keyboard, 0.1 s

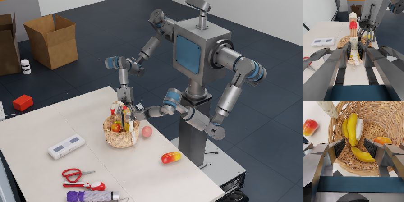R -132 1187 1493, 8 89 -46, -92 25 31, 54. L -114 1064 1411, -52 58 63, 77 0 64, 18. Camera 1275, 0 56 83, 100 0 0

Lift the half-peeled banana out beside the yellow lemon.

R> d2 f9 s4 q2 l1 L> x18
